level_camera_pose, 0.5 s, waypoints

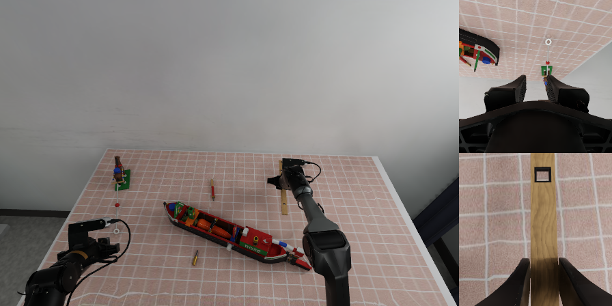R 223 818 624, 6 88 48, 99 -2 -10, 21. L -370 673 308, -10 73 68, -99 0 -15, 29. Camera 890, 0 71 70, 100 0 0
R556705406506588548599498490021 L407668327490573568401500485029

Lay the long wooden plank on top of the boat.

R514695388477590538585499553000 L407668327490573568401500485030
